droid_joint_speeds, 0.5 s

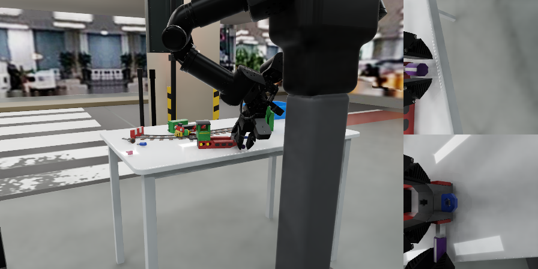R joints 114 -161 -74 -105 98 -38 29, 290 112 48, 17 48 -86, -95 32 0, 48. L joints 117 131 35 -129 -102 23 -68, 201 137 24, 50 -16 -85, 31 95 0, 26. Camera -729 828 344, 86 -46 -23, -47 -88 0

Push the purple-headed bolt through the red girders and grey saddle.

[0.00, 0.00, 0.00, 0.00, 0.00, 0.00, 0.00, 0.97, 0.03, -0.03, -0.04, -0.01, -0.09, 0.02, -0.02, 1.00]
